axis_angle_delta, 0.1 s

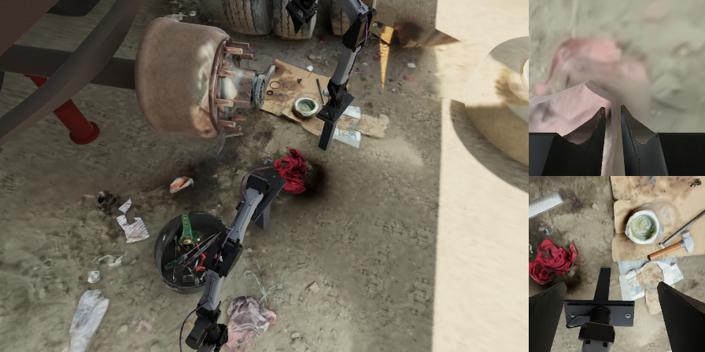R 269 -351 641, 46 0 -89, 2 -100 1, 87. L -195 824 24, -56 28 -78, 77 51 -37, 14. Camera -335 738 1387, 31 -41 -86, -80 -60 0

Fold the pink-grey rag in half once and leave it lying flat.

right position: 0.0 0.0 0.0
left position: 0.3 -0.5 -0.4; rotation: -0.86 -0.36 -0.36 1.3; gripper: 0.3
